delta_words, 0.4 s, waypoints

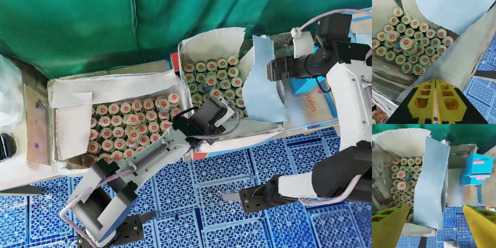R 318 600 383, -8 89 45, 99 0 16, 93. L 99 721 242, 42 83 37, 66 0 -75, 0. Camera 992, 0 95 32, 100 0 0

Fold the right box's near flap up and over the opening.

R right 0 open 1 L left 1 up 18 tipaway 0
